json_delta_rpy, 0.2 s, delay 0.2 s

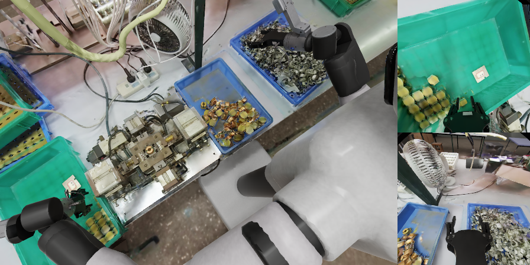R 466 -229 129, 80 10 -59, 14 -99 2, 70. L 315 615 11, 19 2 -98, 95 -27 18, 36. Camera 110 279 736, 26 -17 -95, -55 -83 0

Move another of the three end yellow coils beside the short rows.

{"left": {"position": {"x": -1.1, "y": -1.4, "z": -12.3}, "rotation": {"roll": -0.1, "pitch": 0.2, "yaw": 0.0}, "grip": 0.51}}
